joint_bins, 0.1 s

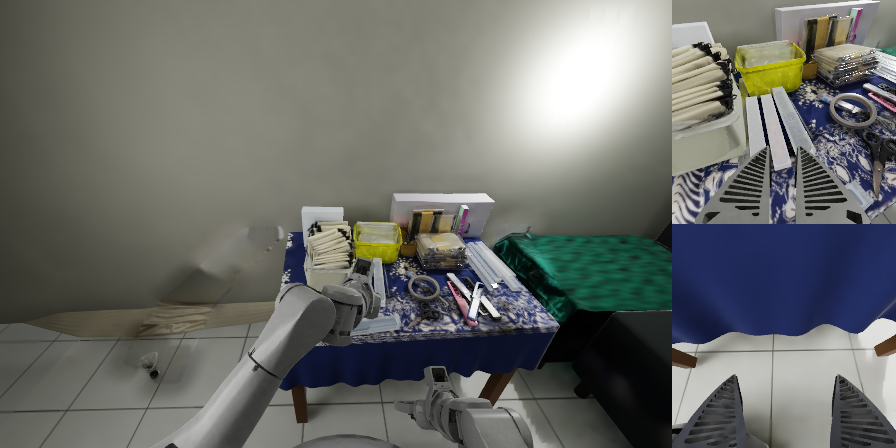R joints -68 1 0 -102 0 -55 1, 417 -217 -217, 49 2 -87, 0 -100 -3, 119. L joints 38 7 35 -112 -38 64 37, 581 -72 60, 72 -27 -64, -37 -93 -3, 33. Base. Camera 41 26 633, 85 -1 -53, -2 -100 0

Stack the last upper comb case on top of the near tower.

128 128 128 128 128 128 128 253 128 111 131 144 132 117 144 69 128 128 128
